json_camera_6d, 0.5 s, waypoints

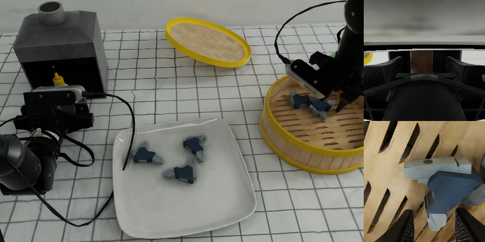R 305 -40 687, 10 57 82, -60 -62 50, 31. L -243 -41 705, -3 -57 82, -100 3 -2, 74. Camera 527, -1 -68 -74
{"right": {"position": [0.305, -0.040, 0.687], "rotation": [-0.793, 0.541, -0.281, -0.601, -0.620, 0.504], "gripper": 0.031}, "left": {"position": [-0.243, -0.041, 0.705], "rotation": [0.018, 0.822, 0.569, -0.999, 0.032, -0.016], "gripper": 0.074}}

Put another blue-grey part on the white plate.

{"right": {"position": [0.306, -0.040, 0.690], "rotation": [-0.801, 0.534, -0.271, -0.591, -0.634, 0.498], "gripper": 0.031}, "left": {"position": [-0.243, -0.041, 0.705], "rotation": [0.017, 0.822, 0.569, -0.999, 0.032, -0.016], "gripper": 0.074}}
